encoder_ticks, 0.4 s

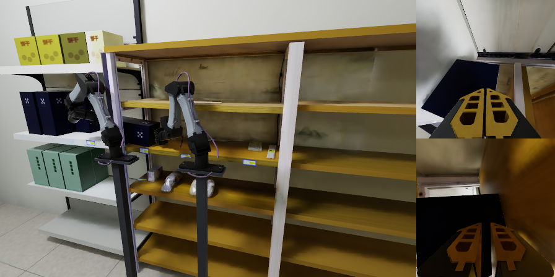R joints 55 117 36 62 2 91, 272 150 27, 57 76 -31, -20 -24 -95, 10. L joints 71 117 85 -83 69 30, 250 484 132, 83 -45 -32, 26 -19 94, 0. Camera -828 -508 359, 92 28 -26, 28 -96 0
2673,3375,2463,2755,2070,3087,10,2855,3382,3016,1099,2831,2384,0

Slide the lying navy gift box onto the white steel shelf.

2680,3379,2481,2769,2089,3090,10,2867,3409,3031,1089,2811,2387,0
